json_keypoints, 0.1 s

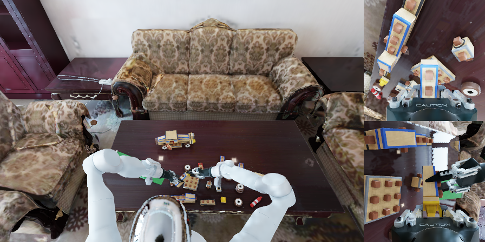R 547 -50 118, 20 85 -49, 2 50 87, 31. L 515 -7 94, 13 -70 -70, 85 44 -29, 31. Camera -81 -59 1262, 70 4 -71, 3 -100 -3
{"right": {"points": [523.4, -151.5, 177.1, 546.3, -62.6, 95.7, 547.4, -37.1, 139.9]}, "left": {"points": [499.8, 76.9, 177.8, 537.1, 3.8, 86.6, 493.4, -18.7, 101.2]}}

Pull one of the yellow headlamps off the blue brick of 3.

{"right": {"points": [531.1, -161.8, 179.8, 557.5, -66.4, 111.2, 557.9, -56.2, 128.4]}, "left": {"points": [495.6, 86.5, 171.4, 518.0, 8.8, 82.2, 501.1, -0.1, 88.0]}}
